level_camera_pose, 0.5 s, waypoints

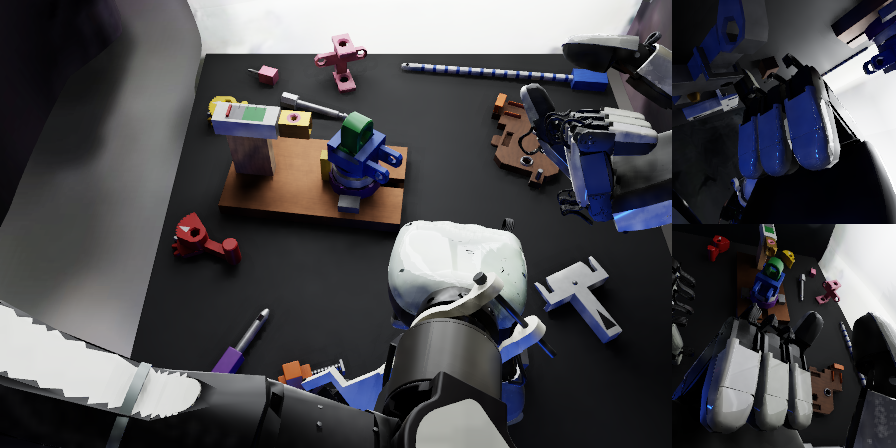R 165 304 348, -45 9 89, 60 -71 37, 26, tips 40 98 67, 43 46 72, 23 74 4, 38 72 -9, 49 71 -26. L 107 440 173, 64 77 -6, 7 1 100, 62, tips 31 -116 77, 32 -27 80, 17 -76 7, 31 -76 -4, 42 -80 -24. Camera 463, -2 83 56, 100 3 0
R541576337455509589560429537026t500500500i500500500m500500500r500500500l500500500 L527610293564577494507501600062t500500500i500500500m500500500r500500500l500500500

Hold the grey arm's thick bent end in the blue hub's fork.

R541576337455509589560429537031 L527603294565576495507500600019
